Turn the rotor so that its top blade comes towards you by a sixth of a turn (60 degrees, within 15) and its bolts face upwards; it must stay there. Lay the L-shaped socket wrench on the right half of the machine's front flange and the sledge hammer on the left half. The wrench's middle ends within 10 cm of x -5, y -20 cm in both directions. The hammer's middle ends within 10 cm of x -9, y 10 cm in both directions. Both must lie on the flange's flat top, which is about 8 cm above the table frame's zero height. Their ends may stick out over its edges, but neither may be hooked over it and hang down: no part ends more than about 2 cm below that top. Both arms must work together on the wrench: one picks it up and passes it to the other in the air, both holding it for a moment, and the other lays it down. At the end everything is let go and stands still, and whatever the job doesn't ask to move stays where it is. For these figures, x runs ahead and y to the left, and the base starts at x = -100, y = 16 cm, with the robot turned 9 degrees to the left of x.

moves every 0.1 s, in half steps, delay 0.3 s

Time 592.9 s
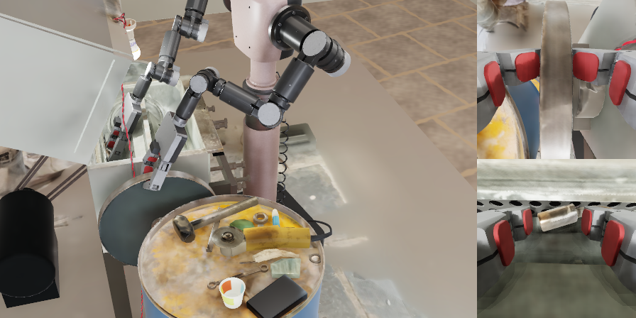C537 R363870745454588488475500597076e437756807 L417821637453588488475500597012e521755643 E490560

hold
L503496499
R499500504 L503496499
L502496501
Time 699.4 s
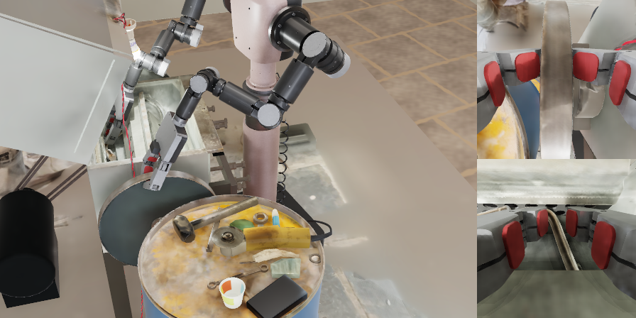C537 R356869770458591494478496597030e429770828 L418821637453588488475500597012e520755643 E490560

hold
hold
R499504497
R499506497
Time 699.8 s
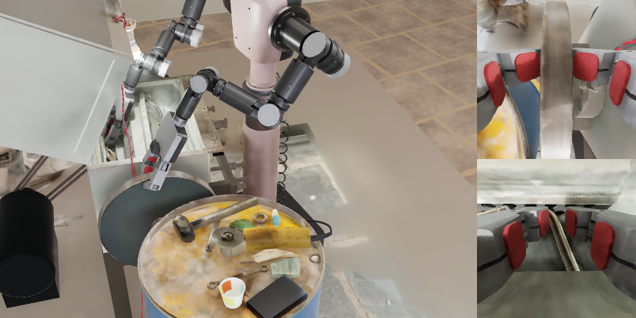C537 R356870770458590495478496597028e429770828 L418821637453588488475500597012e520755643 E490560

R498506499
hold
hold
hold
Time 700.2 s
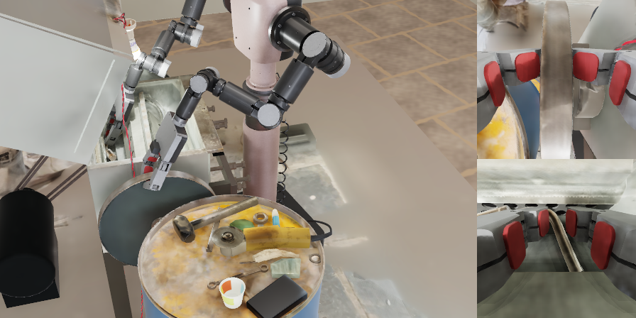C537 R356870769458590494478496597030e429770827 L418821637453588488475500597012e520755643 E490560

hold
hold
R501504498
R501506498
R500504500
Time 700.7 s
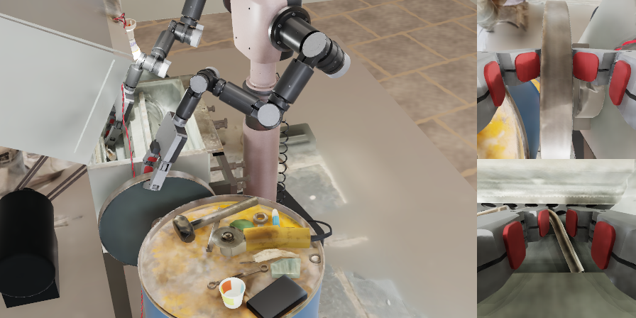C537 R356871769458590494478496597029e429770827 L418821637453588488475500597012e520755643 E490560

hold
hold
hold
hold
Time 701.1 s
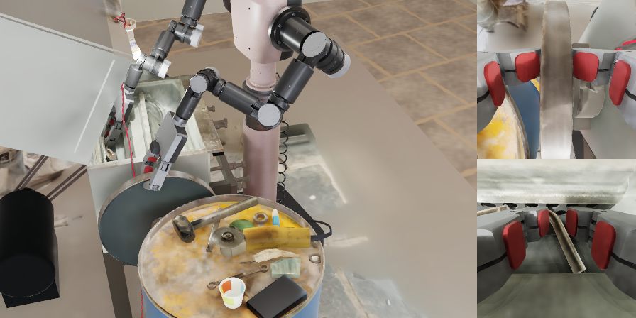C537 R355871769458590494478496597029e429770827 L418821637453588488475500597012e520755643 E490560

R501504498
R501506498
hold
hold
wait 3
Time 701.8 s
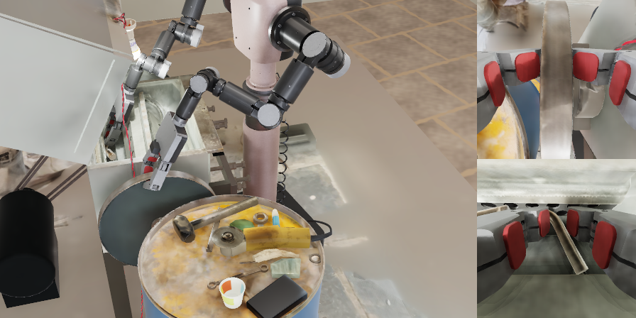C537 R355871769458590494478496597029e429770827 L418821637453588488475500597012e520755643 E490560

hold
R501500498501500496500
Re493482483
R497500497501500496500
Re496486488
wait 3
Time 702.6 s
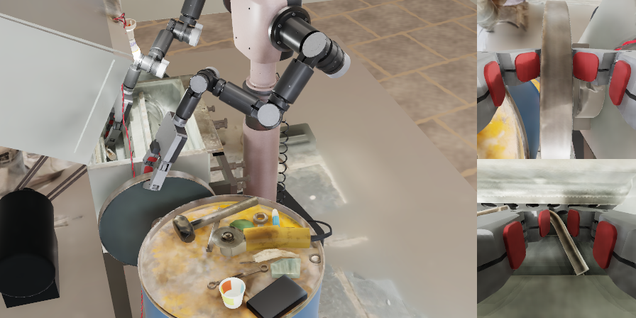C537 R355871768460591495477496597029e428767825 L418821637453588488475500597012e520755643 E490560

R501500498501500496500
hold
R499498497501500496500
R501500498502500494500
hold
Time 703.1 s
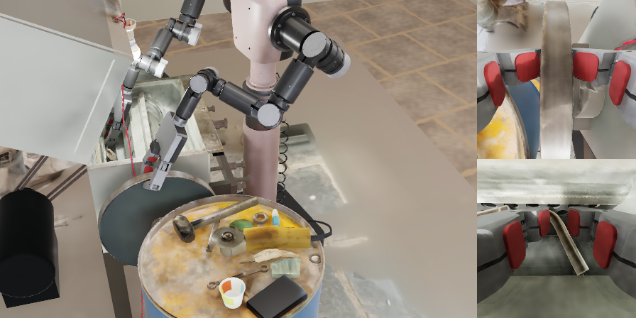C537 R355871769461592495477495597029e428766823 L418821637453588488475500597012e520755643 E490560

hold
hold
hold
R501500498497498503500
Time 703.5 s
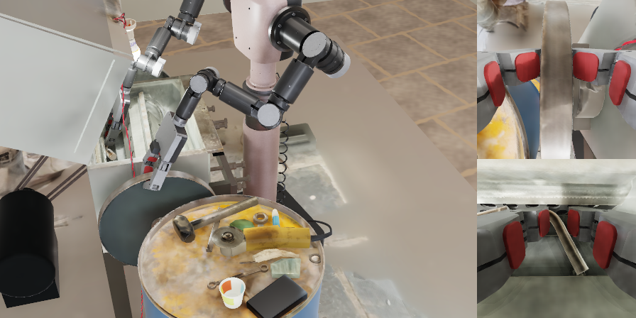C537 R355871769463593496477495597029e427763822 L418821637453588488475500597012e520755643 E490560

R501500498496498507500
R502504501498500506500
R503506505497500508500
R503504505497500508500
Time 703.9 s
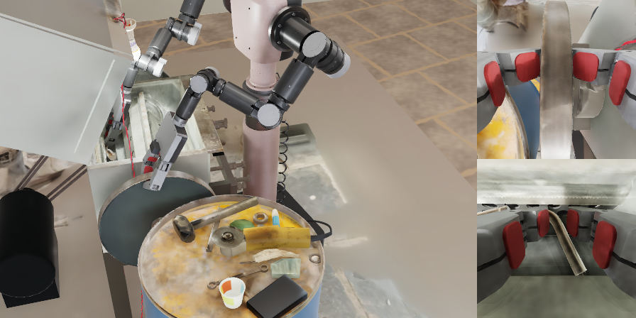C537 R355871768462592495477496597029e427765823 L418821637453588488475500597012e520755643 E490560

R502504507497498508500
R501504504
R501504504
R501502504
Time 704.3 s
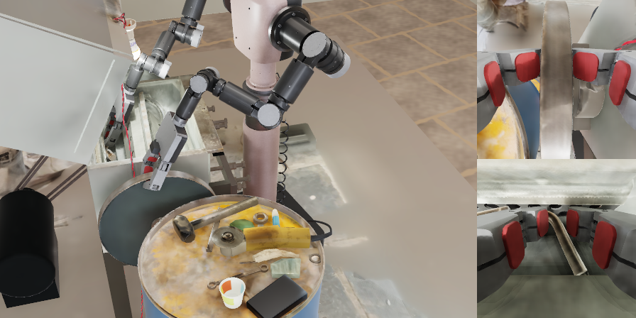C537 R355871768457590492477498597029e430771828 L418821637453588488475500597012e520755643 E490560

R501502504
R501502504
R500502506
R501502504
R501502504
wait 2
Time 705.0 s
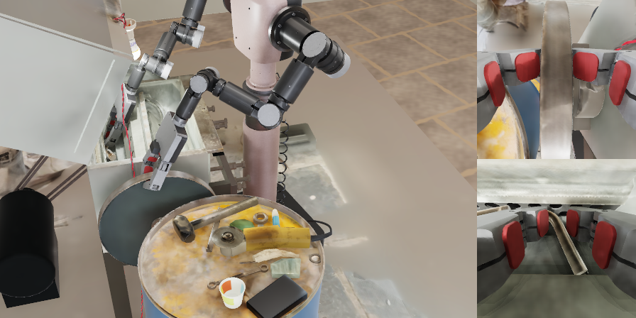C537 R355871768455589491477498597029e430773830 L418821637453588488475500597012e520755643 E490560

hold
hold
R501502498500500500496
hold
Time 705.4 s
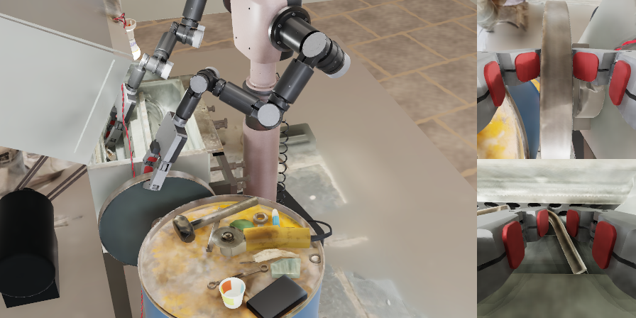C537 R356871768455589491477498597030e430773830 L418821637453588488475500597012e520755643 E490560

R499502496
R500502494
hold
hold
hold
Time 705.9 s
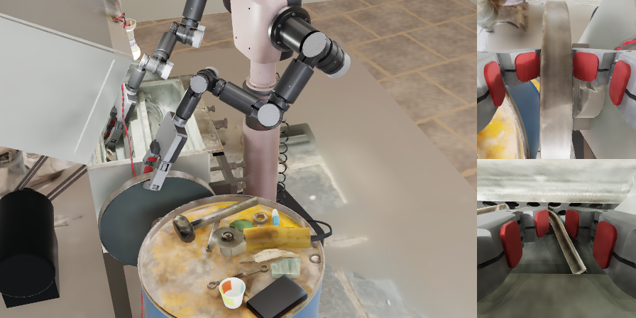C537 R356872768455589492477497597023e430773830 L418821637453588488475500597012e520755643 E490560

hold
R501500498500500500495
R501500496500500500495
R500502494500500500505
R500500500500500500500
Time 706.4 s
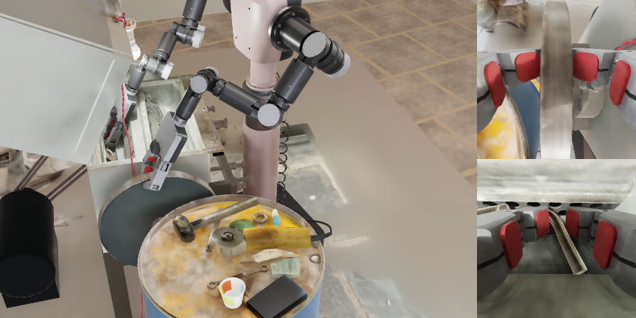C537 R356872768455589492477497597021e430773830 L418821637453588488475500597012e520755643 E490560

R500500500
hold
hold
hold
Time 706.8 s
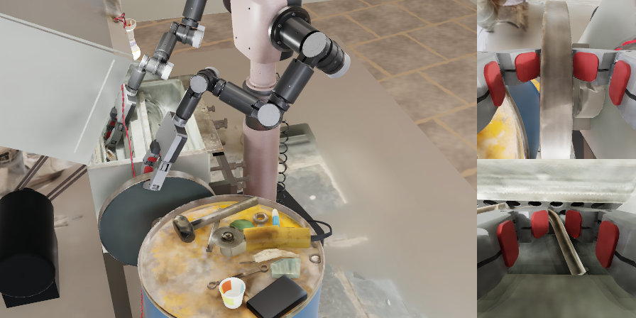C537 R356872768456589491476497597018e430773829 L418821637453588488475500597012e520755643 E490560

hold
hold
R500502500
R500502500
R501502498
hold
hold
R498502499
R498504499
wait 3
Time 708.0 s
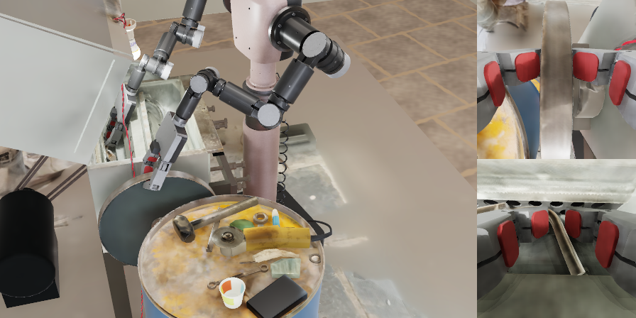C537 R356872768456589491476498597018e430773830 L418821637453588488475500597012e520755643 E490560

hold
R499500497501502498500
R499500497501502496500
R499498497502500494500
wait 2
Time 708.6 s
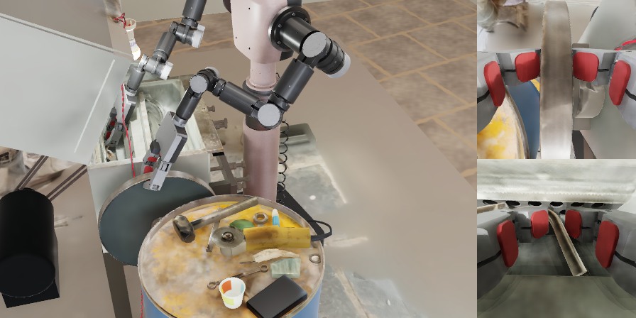C537 R356873768457590492476497597018e430772829 L418821637453588488475500597012e520755643 E490560

hold
hold
hold
R499500497501500496500
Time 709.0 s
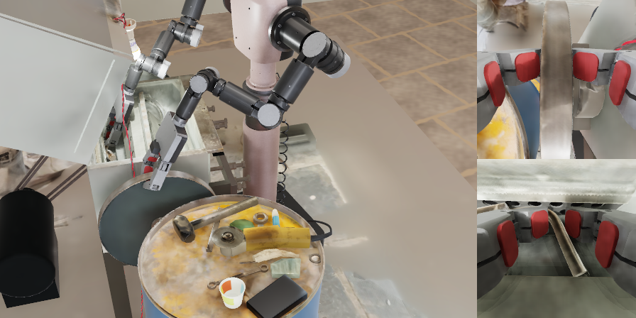C537 R356872768459591492476497597018e429770827 L418821637453588488475500597012e520755643 E490560

R499500497502500494500
R497498497502500494500
R499498497500500494500
R499498497
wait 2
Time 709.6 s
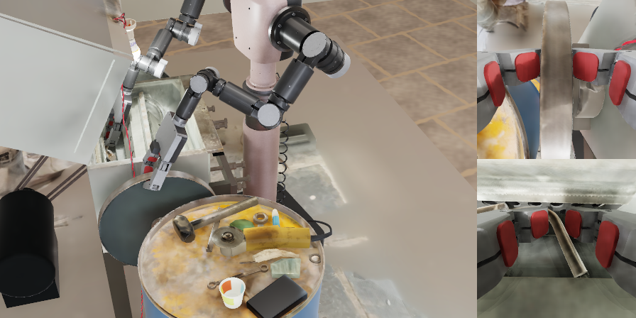C537 R356873768462592494476497597018e428766824 L418821637453588488475500597012e520755643 E490560

hold
R498500499501500498500
R498500499502500494500
R499500497502500494500
R497498497502500494500
